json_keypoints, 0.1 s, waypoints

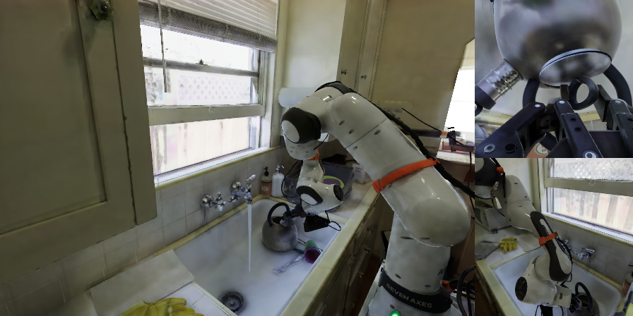R 509 -312 9, 71 -15 -68, 31 94 11, 31. Camera 0 616 614, 65 -71 -28, -73 -68 1
{"arm": {"points": [422.9, -293.6, 90.6, 500.6, -336.2, 5.8, 516.6, -287.7, 11.6]}}

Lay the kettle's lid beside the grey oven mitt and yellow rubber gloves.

{"arm": {"points": [367.7, -271.0, 151.0, 452.8, -299.4, 70.6, 459.2, -280.6, 73.2]}}
